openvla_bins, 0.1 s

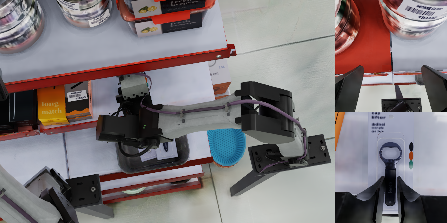R -80 -41 1086, -16 -67 72, 97 -23 1, 18. L -352 -68 749, -13 -65 75, 99 -14 6, 87. Camera 1430, 0 -29 -96

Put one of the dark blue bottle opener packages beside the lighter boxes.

124 124 131 127 129 130 0 128 128 128 128 128 128 255
